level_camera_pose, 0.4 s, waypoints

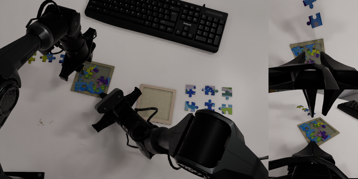R -96 838 266, -58 50 64, 74 0 68, 0. L -157 805 355, 3 100 -5, 45 3 89, 39. Camera 852, -1 94 33, 100 1 0
R476709317442550564574500568000 L461701339503600495545503589039

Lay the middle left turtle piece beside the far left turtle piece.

L464702337504600496522503597039
